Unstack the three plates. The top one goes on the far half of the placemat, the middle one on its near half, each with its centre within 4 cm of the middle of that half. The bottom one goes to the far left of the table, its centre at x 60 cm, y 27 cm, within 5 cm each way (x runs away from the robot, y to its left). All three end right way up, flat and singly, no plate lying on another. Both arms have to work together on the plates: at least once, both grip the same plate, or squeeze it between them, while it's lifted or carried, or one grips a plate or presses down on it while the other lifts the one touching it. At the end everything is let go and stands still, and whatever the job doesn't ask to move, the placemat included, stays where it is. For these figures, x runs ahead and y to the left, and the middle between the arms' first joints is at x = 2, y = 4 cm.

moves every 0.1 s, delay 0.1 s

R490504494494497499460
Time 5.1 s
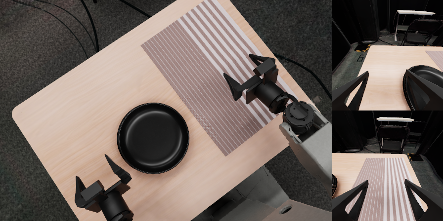C581 R552695316446538575581499559089e641683185 L454693247447537576581497559089e552683122

R482507490489495497460 L498499499
R474507486485493497460 L498499499
R471502489486492497471
R471503489485492497487e489511527
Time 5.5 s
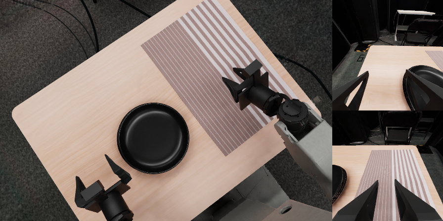C581 R544701309442555560575508565030e638685189 L454693247447537576581497559089e552683122

R471505488485492497500
R473505489486492496500
R473508489485492496500
R471511485483490494500e562492621
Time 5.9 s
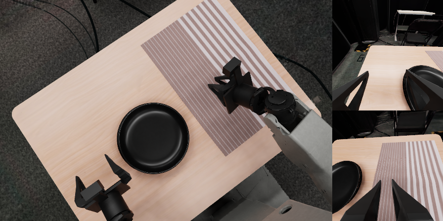C581 R532701303437565543569520570026e638687202 L454693247447537576581497559089e552683122

R471516484479488491500e557485638
R466518480475486490500e544480646
R462521475472485488500e530475648
R475520482477487488500e525472631
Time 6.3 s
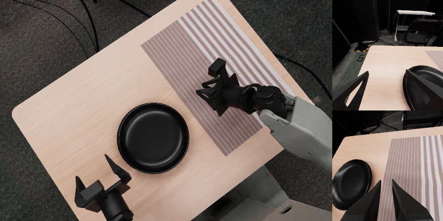C581 R523703298435570528563530572026e647686224 L454693247447537576581497559089e552683122

R478520485478488487500e512474616
R482519489479489487500e503475602
R483516492481490489500e495477586
R488510498487493492500e496478569
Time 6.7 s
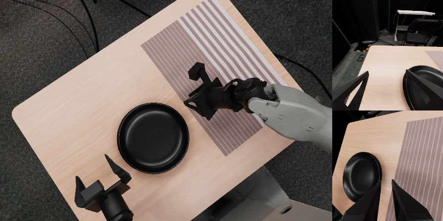C581 R516708291439579506558539572026e649682249 L454693247447537576581497559089e552683122

R489506501490495494500e494482554
R491503505494497496500e493485541
R492500508497499498500
R492498506498499499500
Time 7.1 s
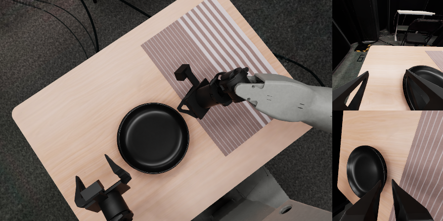C581 R513710291444583494556544570026e647677265 L454693247447537576581497559089e552683122

R492501499497499499500e496489523
R492502496496498499500e498485528
R494499503498498499500
R496496516501501499500
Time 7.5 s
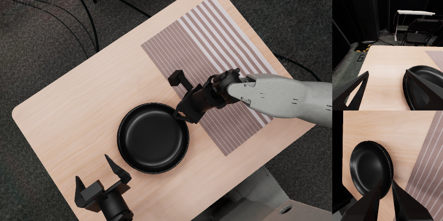C581 R510712287446583486555548569026e645674271 L454693247447537576581497559089e552683122

R497498506e499491516
R497499499e501492513
hold
R500496510
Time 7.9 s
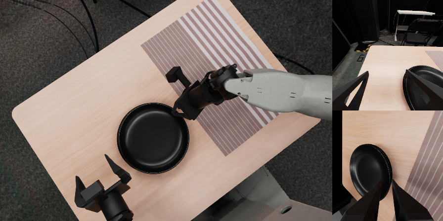C581 R509712287446583485555548569026e645672275 L454693247447537576581497559089e552683122

R500499504
hold
hold
hold
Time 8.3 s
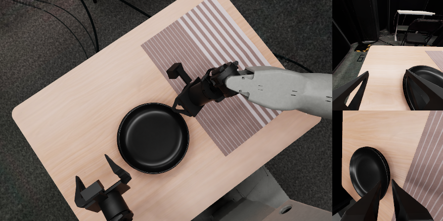C581 R509711288446583486555547569026e644672275 L454693247447537576581497559089e552683122

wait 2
R498506499504500497500
R497511497508500494500
R494510494508500494500e490493516
R492506492504499497500e493488521
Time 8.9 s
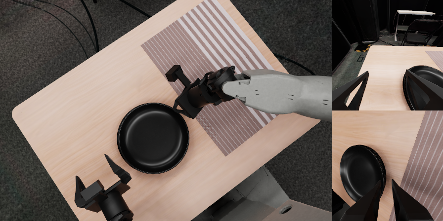C581 R509716287452588494558537572026e643672277 L454693247447537576581497559089e552683122

R494502501503499499500
R497501511504501499500
R498505504503501498500e497488517
R497507496e496485521
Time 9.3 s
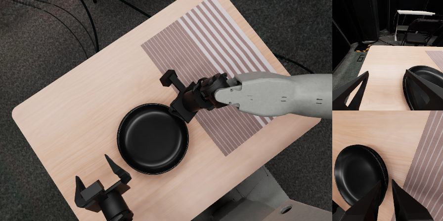C581 R508718287454589498559532574026e640669282 L454693247447537576581497559089e552683122

R498505497501499499500
R498497510503501500475
R498497507501501500474e499495506
R500500501500501500485e500496504
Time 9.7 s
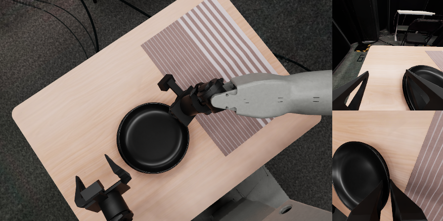C581 R506718286455589497559532574016e639666286 L454693247447537576581497559089e552683122

R502502501501500499486
R502501502501500500486
R503502501
R502502501
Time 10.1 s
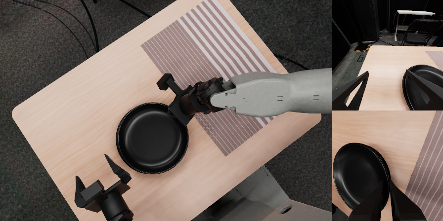C581 R506718286454589497559533574015e639665287 L454693247447537576581497559089e552683122

R502502501
R502502501
R501501501
R501502501
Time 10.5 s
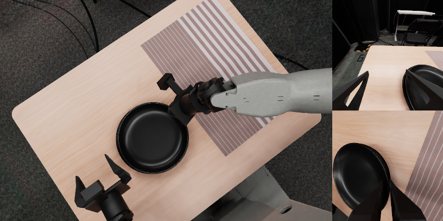C581 R506718286454589498559532574015e639665287 L454693247447537576581497559089e552683122

R501501501
R501501501
R501501500
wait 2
R501494501498500501490 L500500500500500500460
R501486500497500502490 L500500500500500500460
R501480500491500507490e512483515 L500500500500500500460
R499476500486500511490e517479516 L500500500500500500470
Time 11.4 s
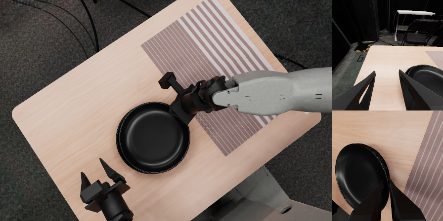C581 R507715286451587494558537572012e642663288 L454693247447537576581497559040e551683121

R502476506484500513489 L500500500500500500486e492499493
R502475513486500513492 Le491499492
R504481512484500513494
R506486513483500513495
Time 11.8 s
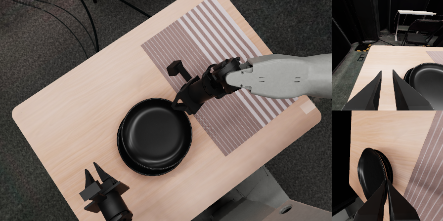C581 R508708289438575477550560563005e649656292 L453693246446537575581497559025e550683120

R507489515483501513500e517485505
R505487515483501514500e514485506
R507486524489503511496
R507482533495505507496
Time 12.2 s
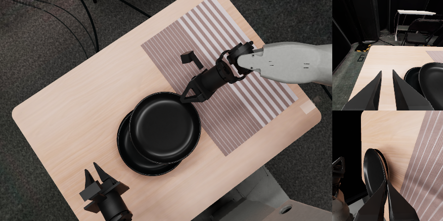C581 R515710296430563465543575550005e656652292 L454693247446537576581497559025e550683120

R508484534497505505496
R510487532497505505496 Le495499496
R503487518497503505496e505487507 Le495499495
R503487519498504505496e505487508 L505506501497502494500
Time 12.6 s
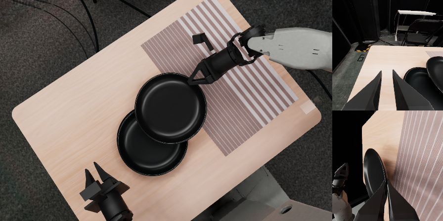C581 R521710309428563470546575547005e660648294 L454693247446537576581497559025e549683120

R503485525498504505496 L509512501494502487500
R499484521498504505496 L507509502495502489500
R501485524498504505496 L505505503496501490500
R504486527497505505496 L507509503495502487500
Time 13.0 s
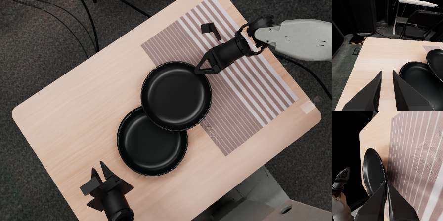C581 R526711317427563473548575545005e662644295 L457698247455551574581489557025e548684122

R500486518497503505496 L505507502496501490500e491504505
R502486521498504505496 L506506503496502490500e488504505
R504486526498504506496e503489506 L508512501493502487500
R499485519498503506496e501489507 L506508502495502490500
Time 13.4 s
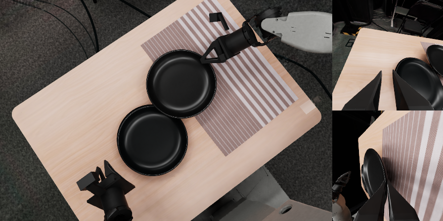C581 R530711325425562476550576542005e664642296 L461702247468563570580479556025e544685124

R501485525499504505496 L504506504496501490500e471503496
R503483531499505506496 L509511503494502486500e436498474
R498483521498504506496 L505511499494503490500e436496471
R501486522498504505496 L505513499492504489500e426493472
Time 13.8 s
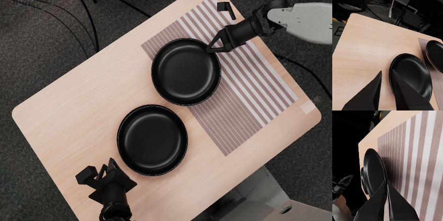C581 R535712336424563481552575540005e665639297 L464704249477569569577469556025e534686123

R503486526498504505496 L509515500491505485500e419489477
R497484519498503506496 L506512501493504489500e432489482
R499486523499504506496 L506513500492504487500e440490490
R501487527499504506496 L507515500491504485500e442490496
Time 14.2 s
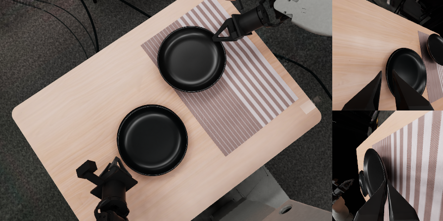C581 R540713344424563484554575537005e666638298 L468709250492577564573461556025e515684117

R498487520498503506496e497494506 L503509500494503490500
R499491522499504505496e496495506 L501507501495503492500
R497490523499504507496 L504510500494502490500e470494504
R495489521499504507496 L508509502495503490500e466491502
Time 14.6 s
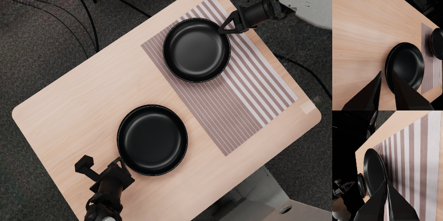C581 R545716352423563488556575534005e665637299 L472713250509581557567452557025e501681116

R494495516499503506496 L496504500497501498500
R491497510499501506496 L490500498
R488498507498501506496 L497500499e472486493
R488496505498501506496 Le465482490
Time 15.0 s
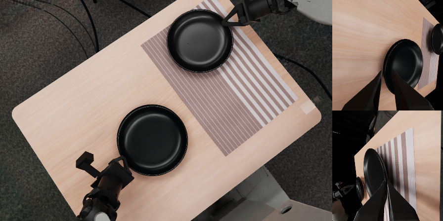C581 R548720358423563491557575533005e664638299 L471714251511582556566452558025e493678116

R488494504499501506496 L498501497e462480490
R488494502499500505496 L491498497
R489496501499500505496e494498505 L496498501
R489497501499500504496e494497506 L505502501e469481495
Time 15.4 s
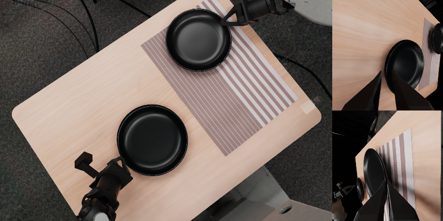C581 R547721359421560490555577532005e662639299 L469713250510583556567453558025e484673114

R489497502500500504496 L506503499e461476493
R490496504500500503496 L498500497e459474493
R491497501500500503496 L486497498
R491495500 L497498501
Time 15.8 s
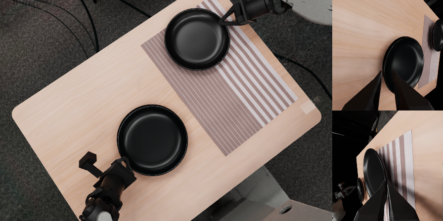C581 R546722360420559490554578532005e661639300 L468713250509583555568454558025e477669112

R492495499 L507503500
R492495499 L509505498
R492495499 L503502499
R492495499 L498500499
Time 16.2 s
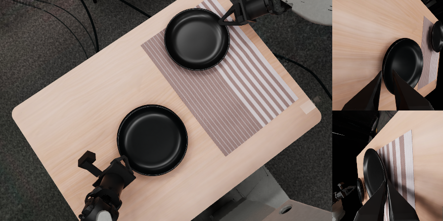C581 R546722360420559490554578532005e660639300 L472715250512583555567453557025e475668113

R494496499 L498499500
R496497499
R498498499
R499498500
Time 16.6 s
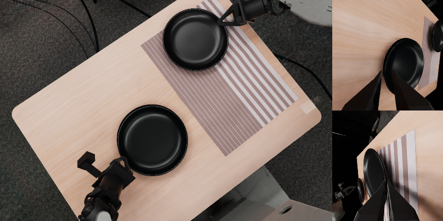C581 R545722359420559490553578532005e660639300 L471715250511583555567453558025e475668113

R500498501
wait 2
R500500500500500500514 L502507500495500505500
R500500500500500500513 L504513500491500510500
R508494501500500500515 L507516503492501510500e488500515
R516488502500500500505 L510515506496501506500e486498513
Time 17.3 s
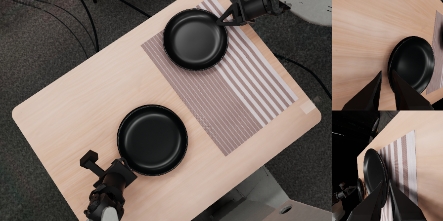C581 R545721359420559490553578532017e661638300 L473719250503588547571465561025e474669115

R520481503 L500508503498500504474
R521479505 L492501501499499503474
R517482503 L497500500500500501487e487492502
R509490500 L498501499499500501488e485490501
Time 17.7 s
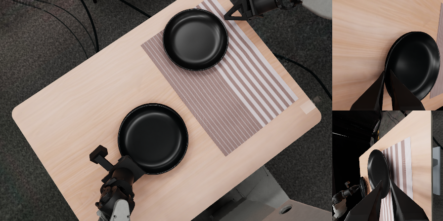C581 R551713361419558491553579533019e666634300 L475721251501589546571467562012e471668118

R505492498 L496500499499500501489
R502492497 L495500499499500502489
R502490497e504489503 L499503497
R505492501e504488503 L499503497e488491500
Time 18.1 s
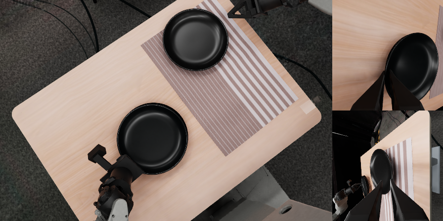C581 R552711359419558490552579532019e668631300 L473720252501589547572467561012e467666118

R505491503 L499502498e486490501
R501486505 L499502498
R501488502 L498501498
R502494500 L499502498
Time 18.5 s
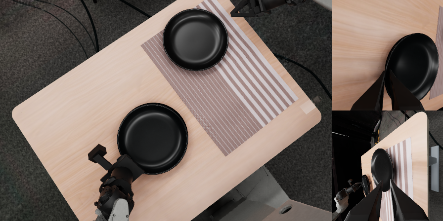C581 R553707360419558490553579532019e670628300 L474720252500589547572467561012e465664119

R502498500 L499502498
L500502498e492494500
Le493495501
hold
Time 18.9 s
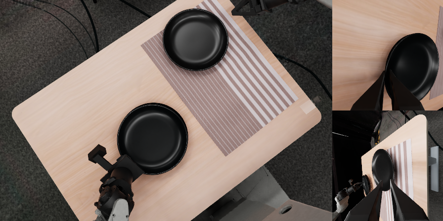C581 R554707361419558491553579532019e670628300 L473720252500589546572467561012e464663119

hold
hold
L500493499501500498490
L500485499503500496490
L501479500508500490490
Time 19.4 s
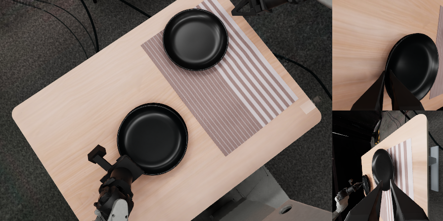C581 R554707360419558490553579532019e670628300 L473720250502589546571467562011e463661117

L502475503513500485490
L506476504515500483491
L509478505514500484493
L515482508514500484495
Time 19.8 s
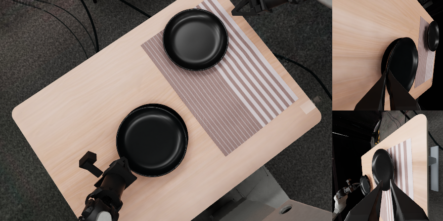C581 R554707360419558490553579532019e670628300 L474712251518578560563444554005e461657111

L518484511515500483500
L522486515515500483500
L524485517515500483497
L531482524511502488497
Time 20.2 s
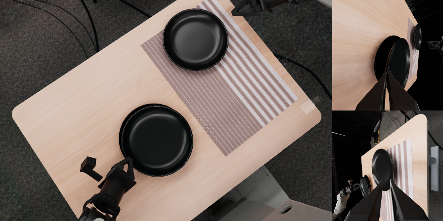C581 R554707360419558490553579532019e670628300 L479712252531565570552427545004e464657109

L535482528507505494497
L525482525505504496497
L526479527507504496497
L528483527506505497497
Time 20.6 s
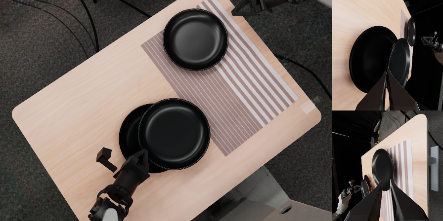C581 R554707360419558490553579532019e670628300 L489712258537562569551424541004e467663114

L522483524505504497497
L528481526506505495497
L532483527505506496497
L522483524505504497497
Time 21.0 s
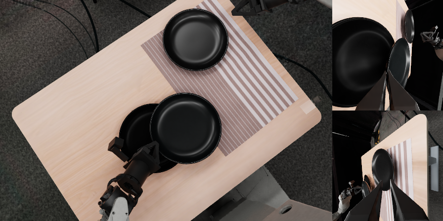C581 R554707360419558490553579532019e670628300 L498713264542564565555426537004e470668120

L526480526506504495497
L532482527506505495497
L523483523505504497497
L528481525505504495497e498507524
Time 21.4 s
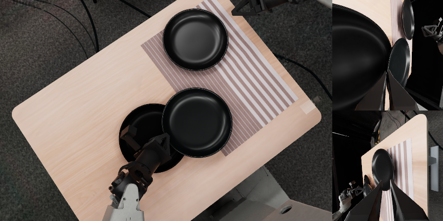C581 R554707360419558490553579532019e670628300 L507714270546563563557425534004e472673128

L533482526505506495497e497507528
L521482524505504497497
L523480526506504496497
L531481527505505496497
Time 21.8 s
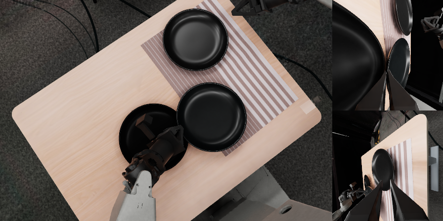C581 R554707360419558490553579532019e670628300 L515713275550562560559425530004e472675136

L525483522504504496497e496503525
L531482523505505494497e496502527
L531481526505506494497
L518483524505503497497
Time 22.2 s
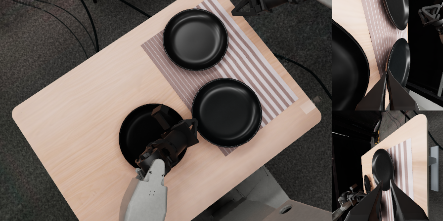C581 R554707360419558490553579532019e670628300 L526715280555563555560424525004e473677144

L524485525505504496497
L532488522505506494497e498501529
L527489521504505495497e494498528
L518491520504502496497
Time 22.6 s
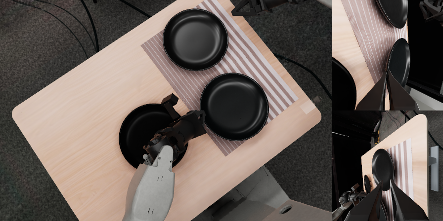C581 R554707360419558490553579532019e670628300 L535719285559563551562425521004e474679152

L511490519504501495497
L512493517504501496497
L514493513504501495497e495497514
L515491510504501495497e492495512
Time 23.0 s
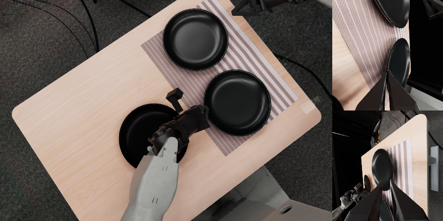C581 R554707360419558490553579532019e670628300 L537721289559562552562424519004e474679157

L507492509503500496497
L501493509503499497497
L502493509503499497497
L503495507503499497497e494496506
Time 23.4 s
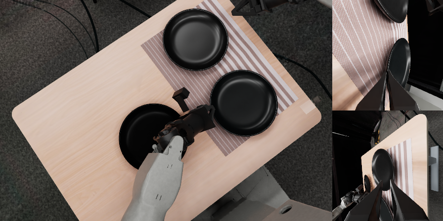C581 R554707360419558490553579532019e670628300 L539722290561560551561423518004e473678159

L502496507503499497497e493495506
L501494507503500498497
L499492506
L500492505
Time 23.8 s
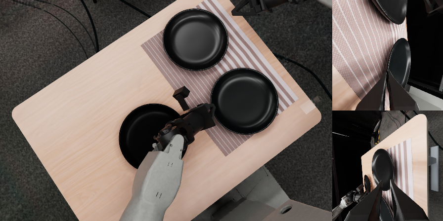C581 R554707360419558490553579532019e670628300 L540722291562559552560422517004e472678160

L501492504
L500492504
L500493504
L500494504
L502495503
L502496502
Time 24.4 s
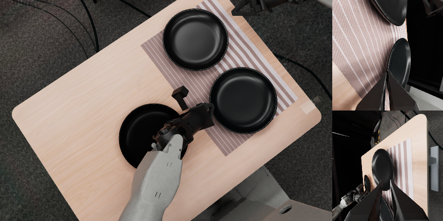C581 R554707360419558490553579532019e670628300 L539722292561559553560422517004e471677161

L501498501
L501498501
L501498500
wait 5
L501499500500500499514
L501500500500500499513
L500502500499500500511
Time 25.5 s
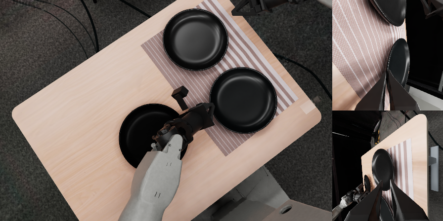C581 R554707360419558490553579532019e670628300 L540721292563557553558420516014e471677161

L498504499
L498503499
hold
L499502499
